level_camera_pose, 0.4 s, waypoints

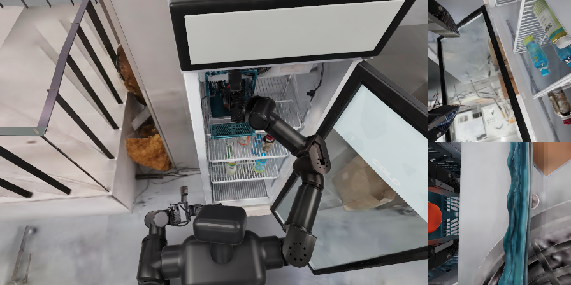R 47 793 801, -9 34 93, 99 0 10, 63. L -2 1261 375, 91 32 25, 38 -89 -25, 106. Camera 1480, -2 86 52, 100 3 0
R512698450491534593599500510063 L500815344591532525538411475106

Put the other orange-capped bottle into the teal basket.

R512698451491535593600500510065
